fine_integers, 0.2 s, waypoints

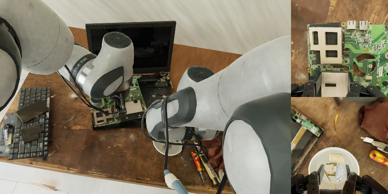R 380 -144 55, 0 1 -100, -66 -76 0, 47. L 449 69 67, 0 1 -100, 93 36 1, 53. Camera 4 -22 845, 55 0 -83, 11 -99 8
37983,-14422,5474,-29357,10957,120,4700,44910,6946,6651,-17770,-25840,-219,5286

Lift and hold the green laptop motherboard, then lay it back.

38027,-14245,6769,-29437,10794,100,4623,43898,9631,7613,-17759,-25870,-188,1346
